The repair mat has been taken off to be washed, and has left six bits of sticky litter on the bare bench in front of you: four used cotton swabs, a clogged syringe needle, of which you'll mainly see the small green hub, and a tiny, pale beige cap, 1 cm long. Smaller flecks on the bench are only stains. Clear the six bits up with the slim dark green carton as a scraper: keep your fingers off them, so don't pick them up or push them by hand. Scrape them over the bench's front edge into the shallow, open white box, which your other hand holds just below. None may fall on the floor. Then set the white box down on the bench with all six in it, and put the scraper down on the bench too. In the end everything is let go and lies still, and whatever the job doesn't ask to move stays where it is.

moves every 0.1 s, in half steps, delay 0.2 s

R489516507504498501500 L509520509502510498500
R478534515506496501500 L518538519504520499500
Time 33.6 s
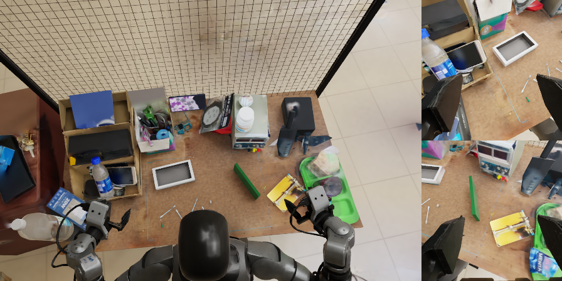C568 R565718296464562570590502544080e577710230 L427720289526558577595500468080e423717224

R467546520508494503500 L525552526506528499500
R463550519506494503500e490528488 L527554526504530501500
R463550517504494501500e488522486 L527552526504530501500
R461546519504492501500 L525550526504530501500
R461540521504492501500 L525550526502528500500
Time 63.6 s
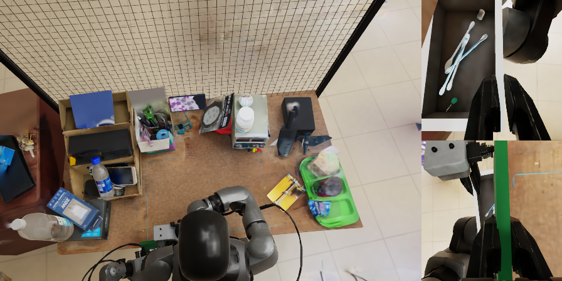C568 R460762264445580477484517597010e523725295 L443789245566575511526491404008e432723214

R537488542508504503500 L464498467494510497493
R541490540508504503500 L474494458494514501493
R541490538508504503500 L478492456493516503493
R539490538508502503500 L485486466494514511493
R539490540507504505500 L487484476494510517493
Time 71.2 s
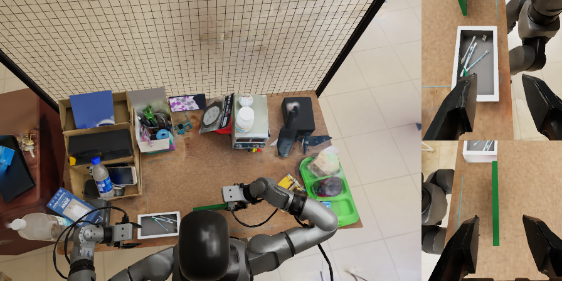C568 R509745295435576491485499599047e576701273 L440751269572569505508499400048e421700227

L498498502
hold
hold
hold
hold
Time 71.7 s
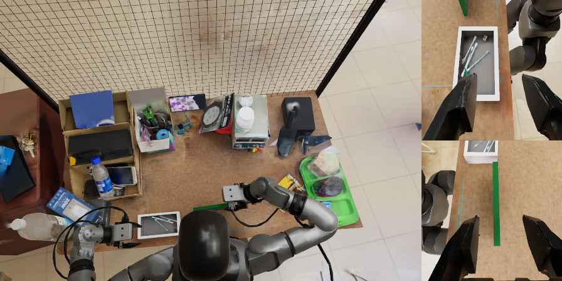C568 R509745295435575490485500599047e576701273 L440750269572569505508500400048e421699227

hold
hold
hold
hold
hold
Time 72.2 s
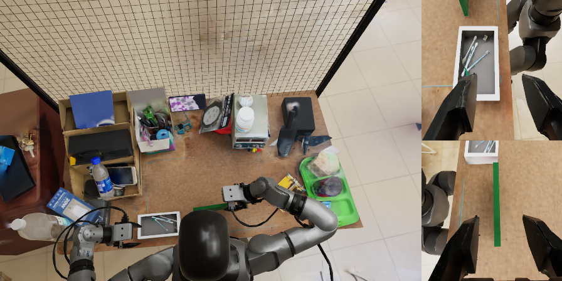C568 R509745295435575490485500599047e576701273 L440750269572569506508500400048e421699227

hold
hold
hold
hold
hold
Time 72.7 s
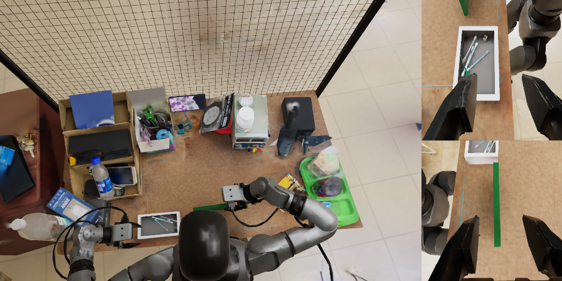C568 R509745295435575490485500599047e576701273 L440750269572569506508500400048e421699227

done
